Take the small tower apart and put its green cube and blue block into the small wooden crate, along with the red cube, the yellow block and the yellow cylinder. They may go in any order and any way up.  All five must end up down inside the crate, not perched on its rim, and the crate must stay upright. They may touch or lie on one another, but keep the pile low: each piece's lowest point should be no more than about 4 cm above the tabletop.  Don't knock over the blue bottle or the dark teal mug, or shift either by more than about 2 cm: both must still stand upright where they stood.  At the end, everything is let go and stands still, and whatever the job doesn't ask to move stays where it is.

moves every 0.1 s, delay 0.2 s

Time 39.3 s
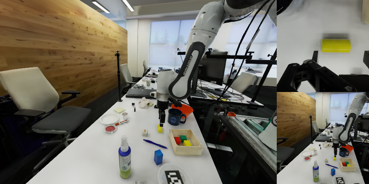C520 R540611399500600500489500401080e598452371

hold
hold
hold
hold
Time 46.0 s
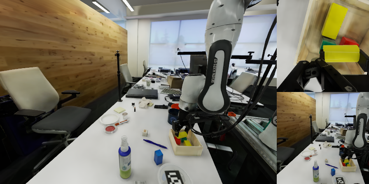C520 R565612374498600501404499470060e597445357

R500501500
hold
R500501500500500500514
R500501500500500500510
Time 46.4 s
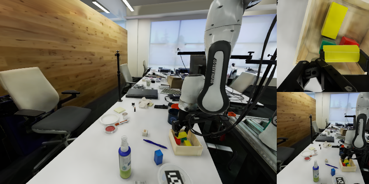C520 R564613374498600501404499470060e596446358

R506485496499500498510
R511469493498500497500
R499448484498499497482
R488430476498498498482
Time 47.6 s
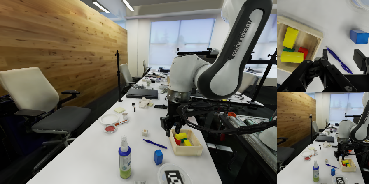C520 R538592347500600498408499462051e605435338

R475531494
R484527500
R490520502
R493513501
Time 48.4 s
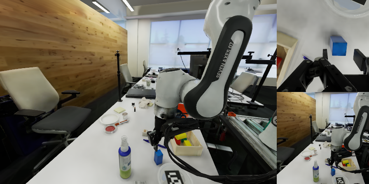C520 R528603342500600499408499461051e592444336

hold
hold
R498501500
R498502500
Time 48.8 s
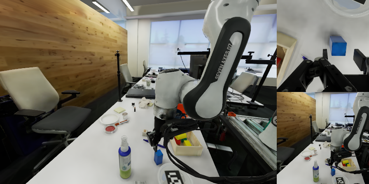C520 R527604342500600499408499461051e591445336

R499502500
R500502500
hold
hold
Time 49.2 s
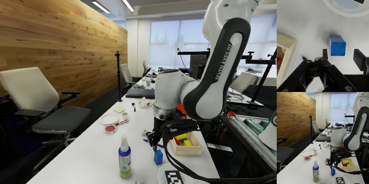C520 R527604342500600499408500462051e591445336

hold
hold
hold
hold
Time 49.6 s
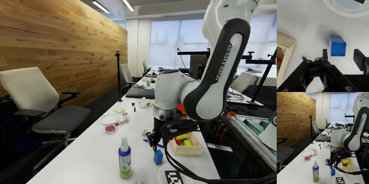C520 R527604342500600500408500462051e591445336

hold
hold
hold
hold
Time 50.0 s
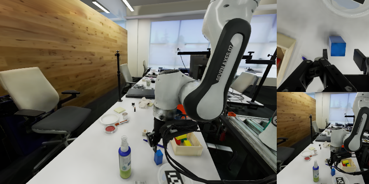C520 R527604342500600500408500462051e591445336

hold
R495510501500500501500
R490521501
R490528500
R493531500
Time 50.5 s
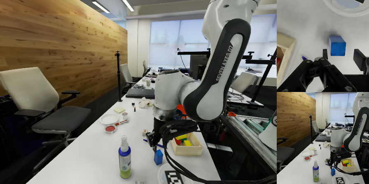C520 R526605342499600500408499462051e589447335

R497528499
R499523499
R501514498
R502506497499500499500
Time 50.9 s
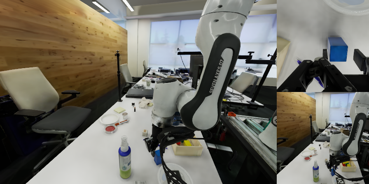C520 R525614343499600501408500462051e585452336

R501501497499500499460
R500499497499500500460
R500499497499500500460
R500499497499500500463
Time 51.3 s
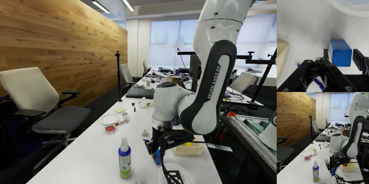C520 R526616343500600501408500461038e583454336

R507483496499501498470
R514466495499501496470
R525445497499506496470
R535427501498510496490
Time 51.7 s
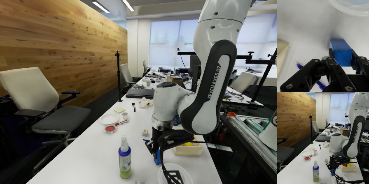C520 R526615342500600501408500462031e585452336

R551420510499516498490
R564420517498520500490
R576433523498523502490
R583446526498525503490
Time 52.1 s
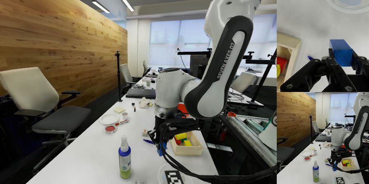C520 R532598346501600501404501473031e597441335

R589470526498523502490
R590488525498521501490
R564507520498514501490
R536520516499509501490
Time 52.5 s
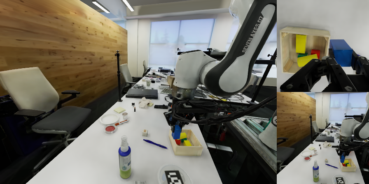C520 R553587356500600501400500495031e613430337

R512521510500504501490
R500521506
R498519503
R497516503
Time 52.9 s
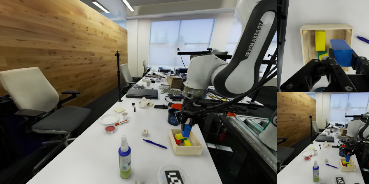C520 R562592359499600501400499504031e614430339

R497512503
R498508503
R499505503
R500503503
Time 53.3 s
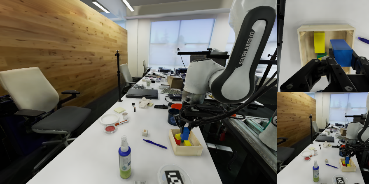C520 R561596359499600501400499504031e610432340

R500502502
R501502502
R501503502
R500504502
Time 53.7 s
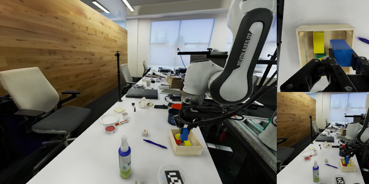C520 R561596360499600501400499504031e608433340

R500503502
R500503501
hold
hold
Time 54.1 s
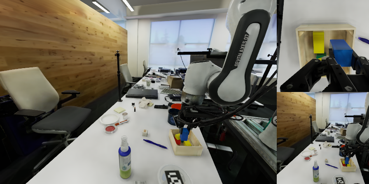C520 R561597360499600501400499503031e608433341

hold
hold
hold
R496511503500500501490
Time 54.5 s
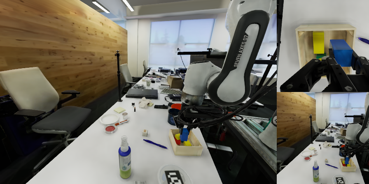C520 R561597360499600501400499503031e607433341

R491522505501499502490
R492531505
R495536505500498501490
R498535502
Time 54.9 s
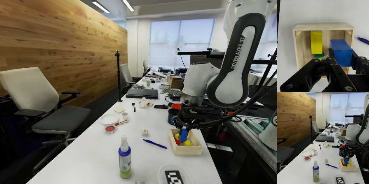C520 R559600361497600501400497503031e604436343

R499531501
R502523499499500499490
R504516497499500498490
R503511497
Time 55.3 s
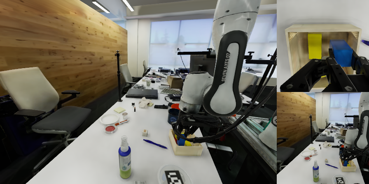C520 R559610361497600501400497502031e596443348

R501508498
R500505499
R499504500
R499503500500500500514
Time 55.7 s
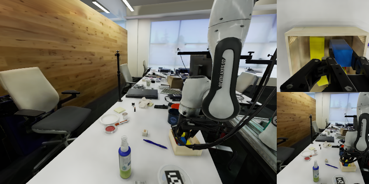C520 R560613361499600500400499502031e593445349

R499502500500500500509
R505490497499500499509
R511477494498500498509
R513460493498500497500
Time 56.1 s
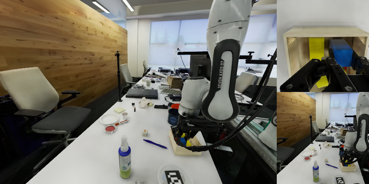C520 R560613361499600500400499502039e593445349

R516443491497500497500
R514428492498500497540
R514419491498500498540
R506428495500500499540
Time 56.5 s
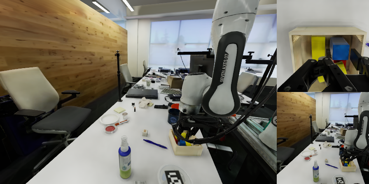C520 R561605361500600499400500502042e601439346

R499440498502500501536
R502462498502501501526
R507479497501501499517
R511491495500501498508
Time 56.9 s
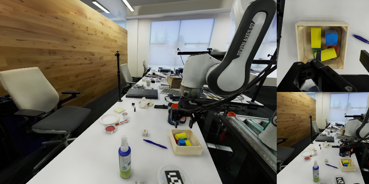C520 R558587362498600500400498500080e616429340

R511495494499501497500
R511496494499501497500
R510496494
R508495495
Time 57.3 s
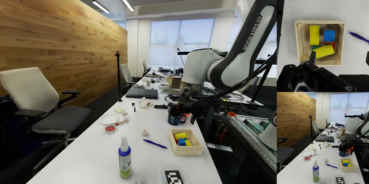C520 R558586362498600500400498501088e620427340

R505495497
R503496498
R501497499
R500499500
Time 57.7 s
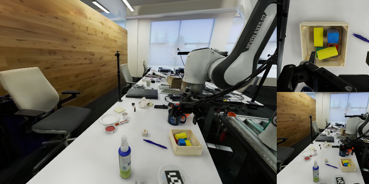C520 R560585361500600500400500501088e621427339

hold
R499502501
R499502501
R499502501
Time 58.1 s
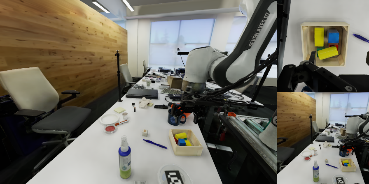C520 R561585360500600500400500501088e623426339

R499502501
R499502501
R499502501
R499502501
R499502501
R499502501
R499502501
R499501501
R499501501
R498500501
R498500501
R498500501
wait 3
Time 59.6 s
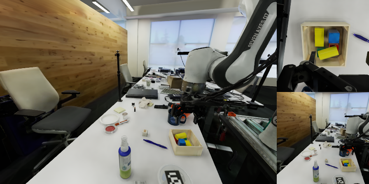C520 R560585361500600500400500501088e622427339

hold
hold
hold
hold
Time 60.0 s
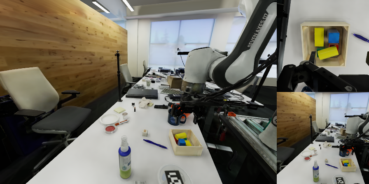C520 R560585361500600500400500501088e622427339

hold
hold
hold
hold
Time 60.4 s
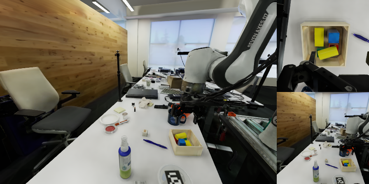C520 R560585361500600500400500501088e622427339

hold
hold
hold
hold
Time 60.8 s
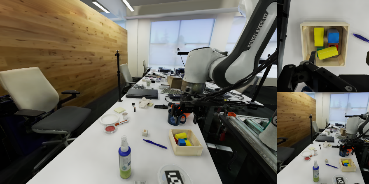C520 R560585361500600500400500501088e622427339

done
